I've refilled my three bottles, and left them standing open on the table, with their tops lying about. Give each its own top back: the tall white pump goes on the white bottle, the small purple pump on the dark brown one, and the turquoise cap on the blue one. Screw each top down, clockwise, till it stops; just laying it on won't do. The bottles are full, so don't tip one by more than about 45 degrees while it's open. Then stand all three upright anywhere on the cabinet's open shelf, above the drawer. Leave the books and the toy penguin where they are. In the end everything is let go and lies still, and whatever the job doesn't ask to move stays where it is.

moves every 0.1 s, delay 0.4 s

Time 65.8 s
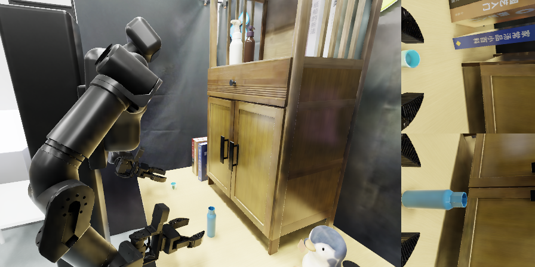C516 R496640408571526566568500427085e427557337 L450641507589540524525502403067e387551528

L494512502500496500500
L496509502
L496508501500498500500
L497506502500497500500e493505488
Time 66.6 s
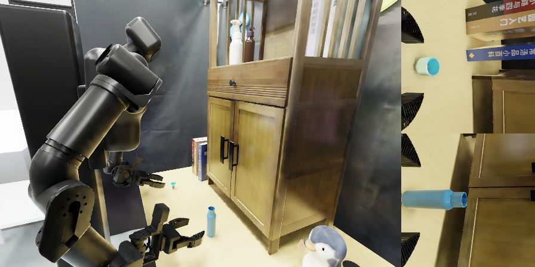C516 R496640408571526566568500427085e427557337 L447650508587538533536500407067e387560516

L498501502
L499500501
L499500501
hold
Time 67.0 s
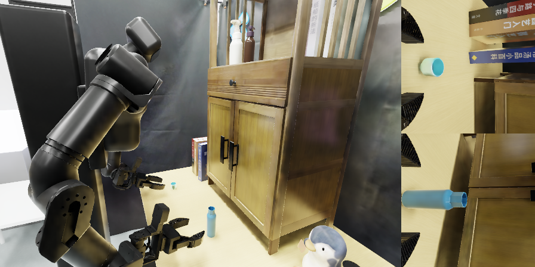C516 R496640408571526566568500427085e427557337 L446652508586537536538500408067e386562512

R507503507 L506503504
R515506513 L512505506
R519506517 L517506506
R519506518 L517506505
R518506518 L517506505
R518506518 L517506505
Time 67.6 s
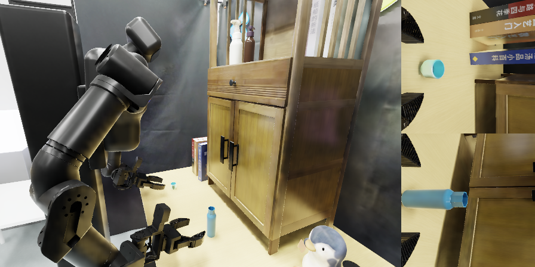C516 R499642410571526566568499427085e428559338 L448653510585537536539501408067e386562512

R518506518 L517507504e502503494
R519507517 L517507505e501503494
R516505514 L514506508
R512504512 L512505506
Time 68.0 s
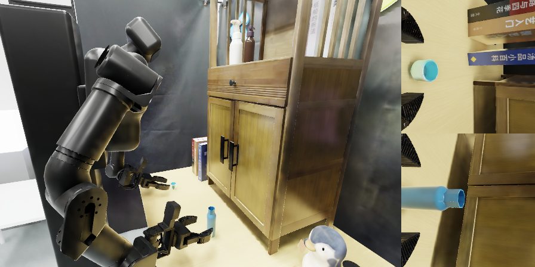C516 R506644417571526566568499427085e432562342 L454655513585537536539500408067e389564512

R506503508e511503501 L510503503
R503502505e510502498 L507502502
R500501503500499500460 L503501501500500499460
R500500502500500500460 L502501500500500499460
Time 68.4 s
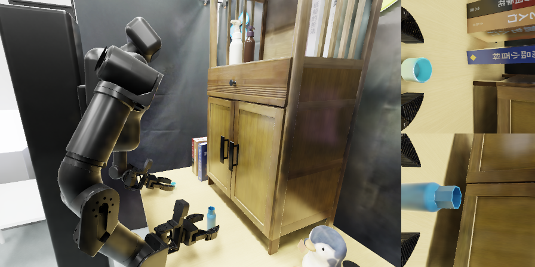C516 R512646422571526565568499427085e436565346 L459657514586538536538500408067e390564510

R500500501500500500460 L501500500500500500460
R500500501500500500460 L500500500500500500461
R500500501500500500460 L500500500500500500467
R500500501500500500462 L500500500500500500468
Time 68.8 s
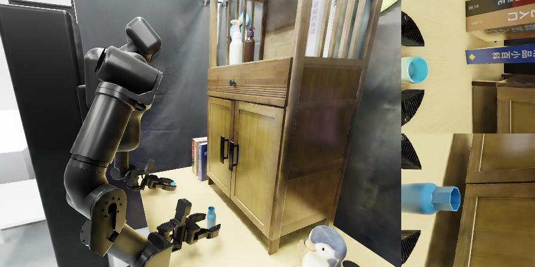C516 R513647424571526566568500427070e438566346 L461658515586537536538500408049e391565509

R500500500500500500462 L500500500499500500468
R500500500500500500462
R500485500 L500485500
R500470500 L500470500
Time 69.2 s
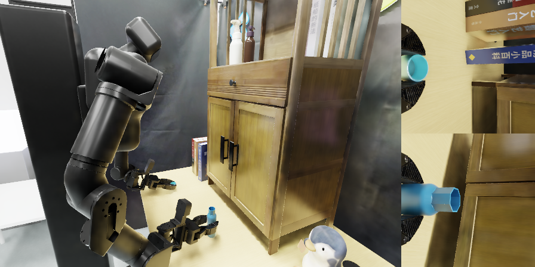C516 R513647424571526565568500426039e438566346 L461658515586537536538500408034e391565510

R499459500 L501463501
R499459500 L502462498
R499475500 L501478497
R500490499 L501493498e493494504
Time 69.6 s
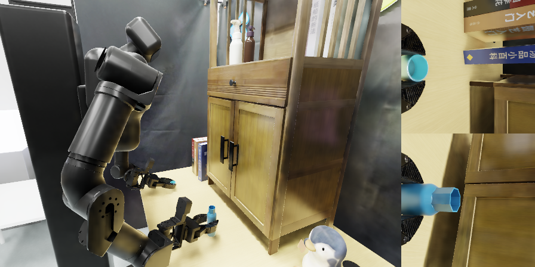C516 R513642424571526565568499426039e437564342 L461653516586537536539501408034e390562515

L500500498e494499499
hold
hold
hold
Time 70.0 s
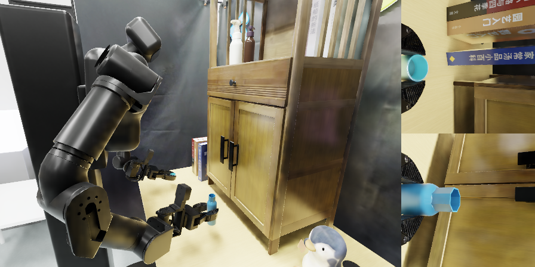C516 R513632424571526566568500427039e434558334 L462643516586537536538500408034e388554525

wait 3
R500497502 L505494493507505500490
R501495504 L509488487514509500490
R501494505500499500490 L513485487516511500490
R500494505 L513484487515511500490
R500494504 L513484487515511499490
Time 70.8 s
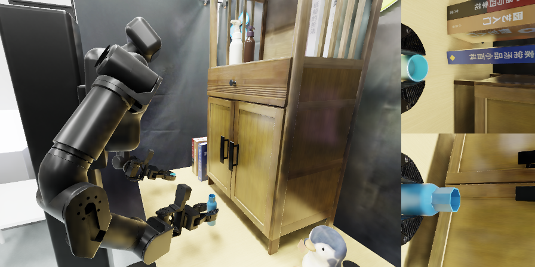C516 R513632424571526565568500426039e434558334 L461643515586537535537502407034e387554525

R500494504500499501490 L512485484515511499490
R501494505 L512485485515511500490
R501493505 L511484485515511500490
R501493505500499500490 L511484485516510498490e498493505
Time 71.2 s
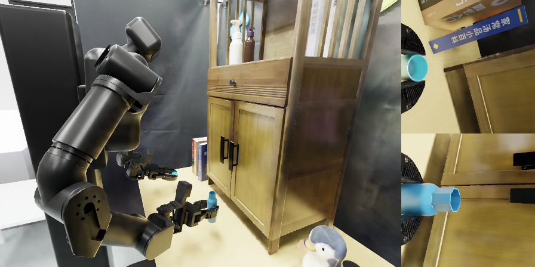C516 R513629426571526566568500427039e434557333 L466637508592530527520526405034e388550530

R500494504 L512484485516509497490e497496502
R501494505 L511485486516508497490
R501494505500499500490 L511485486516509497490
R501494505 L512484485516509497490
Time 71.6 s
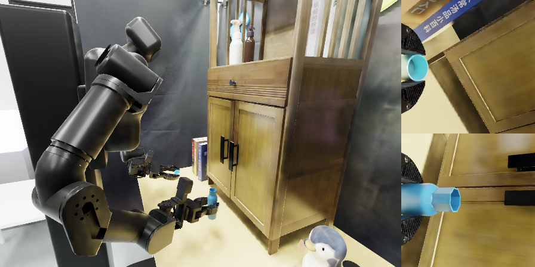C516 R514626428570526567569500428039e434557332 L471631502595524518505547412034e389547534

R500494505 L512484484516509497490
R500494505500499500490 L511485483516509496490
R500494505 L511485484516508496490
R500494505 L511485484517508496490
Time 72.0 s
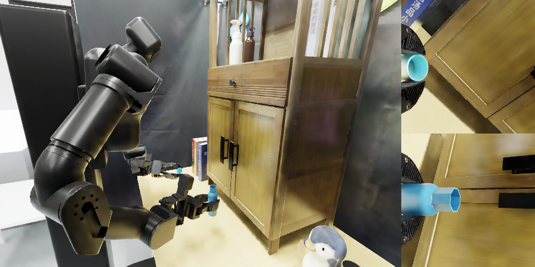C516 R514624430569526567570500428039e434556331 L475625496598518511496567426034e389546535

R500494505500499500490 L511484483517507495490
R500494505 L510485484516507494490
R500494505500498500490 L510486483516507494490
R500494505 L511486484516507495490e500504496
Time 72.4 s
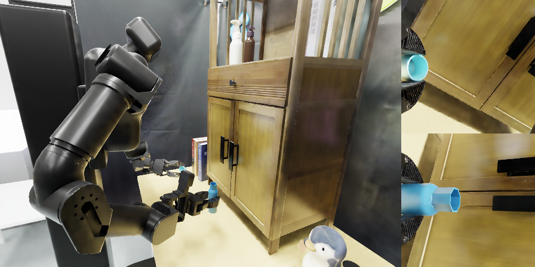C516 R515622431569526568570500429039e434556330 L480619490599512503492584446034e391545536

R501494505 L511485482516507495490e500504497
R501494505 L510485485516506493490
R501494505499499500490 L510486484516506493490
R500494504 L510486483517505493490
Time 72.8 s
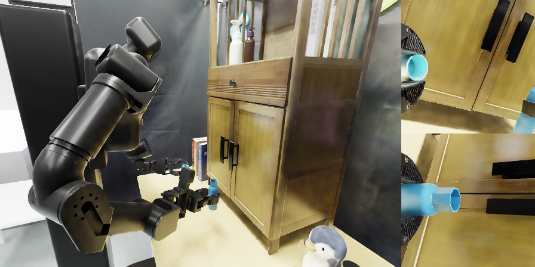C516 R515619433568526569571500430039e434555330 L484614485600505495493594466034e392546535

R501493504 L511485483516505492490
R501493505 L510486482515505492490
R501493505500499500490 L510487484517505491490
R500494505 L510487484517505491490
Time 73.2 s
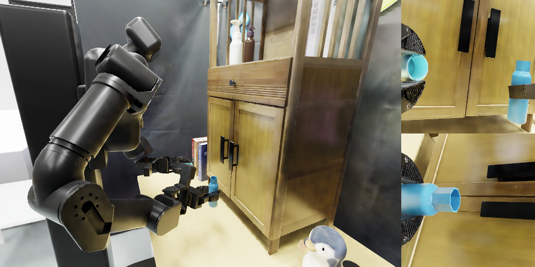C516 R515617435567527569572500431039e435555329 L489607478599498486501600495034e394548534

R500494505 L510487485516505492490
R501494505500499500490 L510487484516504491490
R501493505 L510487484516504490490
R501494505 L510487483516503490490e509508493
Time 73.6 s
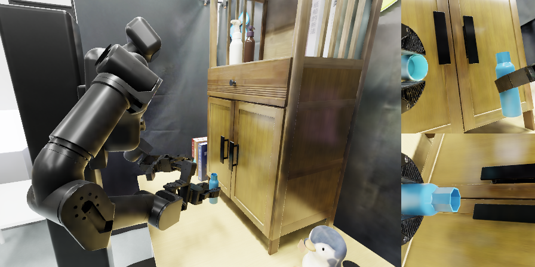C516 R516614437567526570572500431039e435554329 L493601471597491478513597518034e398551532

R501493505500499500490 L510487485516503489490e509508493
R501493505 L511487486515502489490
R501493505500498500490 L511487486516502489490
R501493505 L510487484516503489490
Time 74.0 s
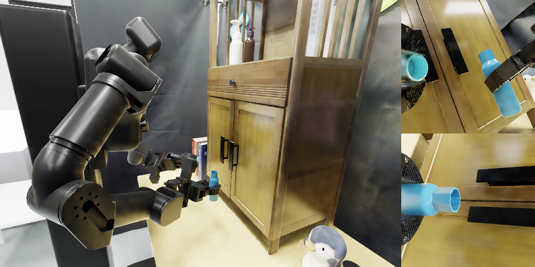C516 R516612438566527570573500432039e436554328 L498595465594485470527588539034e403554531

R502493505e497501503 L511488485516503489490
R502493506e496502503 L512487485515502488490
R501493505 L511486485514501487490
R501494505 L512486486514500486490
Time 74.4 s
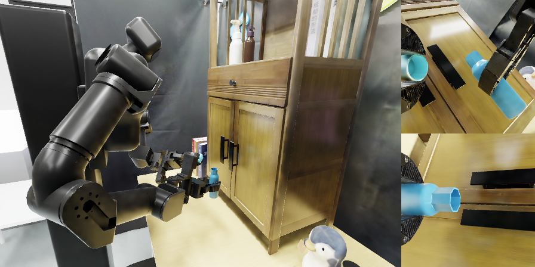C516 R516610440565527571574500433039e436554328 L501590460591479464539574555034e407556529

R501493505500499500490 L513486487514500486490
R500496504 L513486487514500486490e507504494
R500497502 L513486487515500486490e506503495
L514489487514499486490
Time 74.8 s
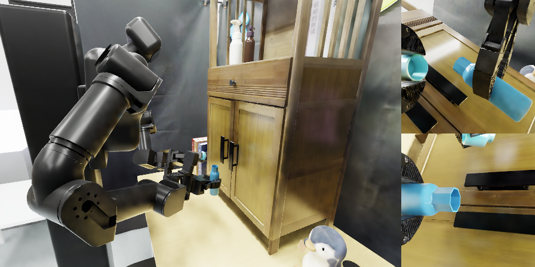C516 R516607442564527572574500433039e436554328 L505583452585473455552550569034e413557527

L514491485513499487490
L511495491508499492490
L510500493505499495490
L508506491504500495490
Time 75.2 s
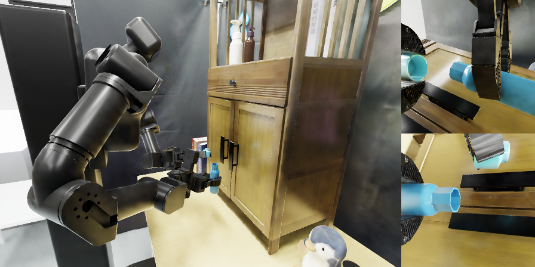C516 R517605443564527572575500434039e436554328 L510578446579467448560523577034e416559525

L508505490504500495490
L507505493504500496490
L506504495503499497490
L505503495502500498490
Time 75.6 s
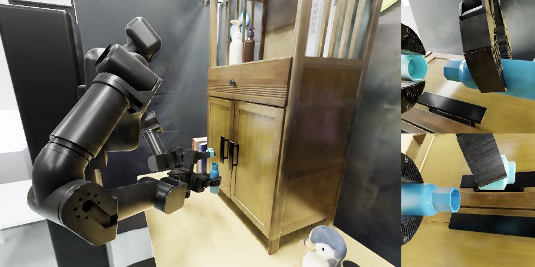C516 R517606443564527572575500434039e436554328 L513578442576464446561510579034e420561522

L505502495502500498490
L504502495
L505502496502499498490
L504502497502499498490
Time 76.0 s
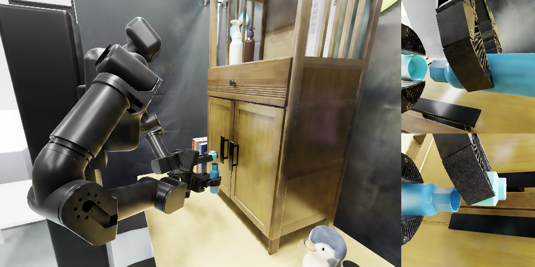C516 R516606443564527572575500434039e436554328 L515579439575463444561504579034e423562518

L503501499
hold
hold
hold
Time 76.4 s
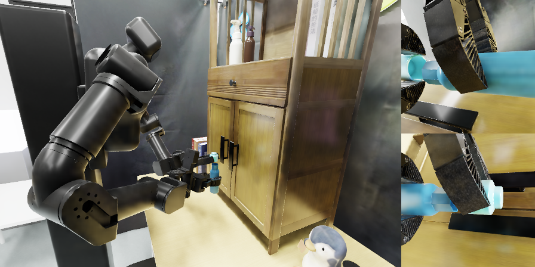C516 R517606443564527572575500434039e436554328 L517580438574463443561501579034e424563517

L502506501499500500490
L504512502
L502515501
L500515500
L499514499
L500516499
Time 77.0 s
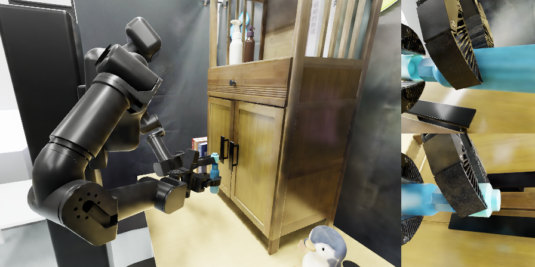C516 R517606443564527572575500434039e436554328 L518582438574462444561501580034e425564514

L500515500
L500514500
L500510500
L500508500e496503494
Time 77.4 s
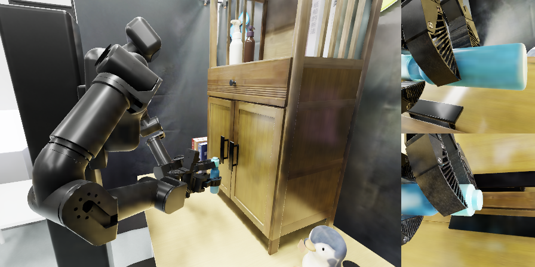C516 R517606443564527572575500434039e436554328 L518586438574462444561500579034e426566510

R494498500501493499490 L495507498500504502490e495501500
R488498499501486499490 L490506496500508502490
R487499498500484500490 L488506494501509501490
R489500498500486500490 L490504495502509501490
